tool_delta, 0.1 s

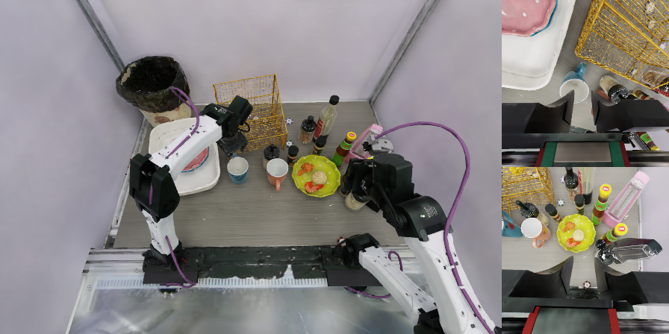R 295 613 320, -1 58 81, 100 0 1, 43. L -75 689 476, -10 91 40, 79 -18 59, 35. Camera 849, -2 86 51, 100 3 0

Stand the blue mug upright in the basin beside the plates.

R500500500500500500501 L475500495509491523501
